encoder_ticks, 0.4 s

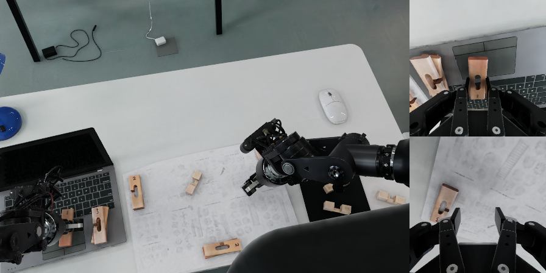R joints 69 -17 -11 73 -64 34 -27, 388 -109 63, 22 14 -97, -52 86 0, 52. L joints -75 37 48 -76 48 -8 5, 348 372 47, 25 -2 -97, 7 100 0, 28. Camera 85 72 964, 44 -7 -90, -16 -99 0
2832,1856,1927,2879,1324,2440,1741,52,1195,2472,2589,1188,2595,1955,2108,28

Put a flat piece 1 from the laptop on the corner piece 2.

2920,1915,1826,3041,1038,2466,1950,52,1106,2371,2504,1131,2436,1921,2291,15
